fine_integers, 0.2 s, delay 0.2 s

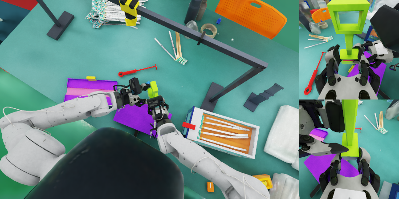R 390 80 132, 60 68 -42, 75 -66 0, 48. L 394 105 188, 72 -65 -25, -67 -75 0, 53. Camera 198 -7 982, 20 12 -97, 52 -85 0
38958,8036,13210,-21272,-9542,-13524,4803,39380,10502,18752,20423,-7767,15846,5281

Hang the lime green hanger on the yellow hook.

38956,8034,13206,-21266,-9548,-13537,452,40212,9724,18518,20405,-7805,15849,5310
